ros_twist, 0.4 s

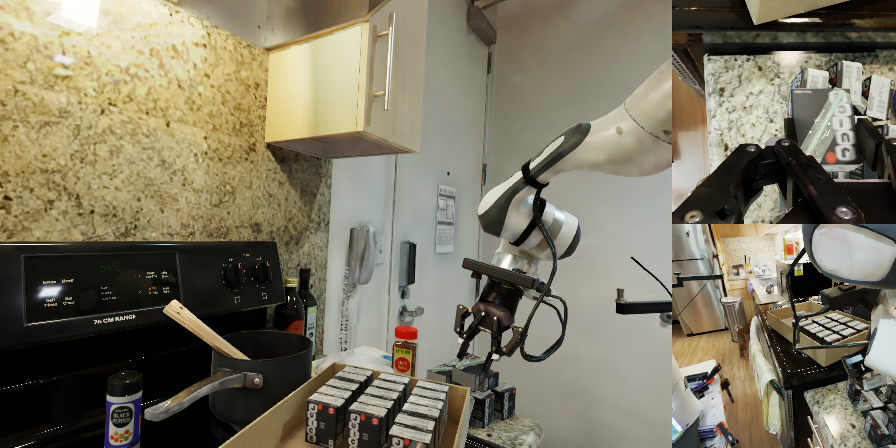R 447 -300 73, 27 39 -88, 95 -27 17, 48. Camera 330 532 325, 46 -89 0, -89 -46 5

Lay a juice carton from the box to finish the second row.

twist: {linear: {x: 0.001, y: 0.000, z: 0.001}, angular: {x: 0.00, y: 0.00, z: 0.00}}
gripper: {position: 0.037}
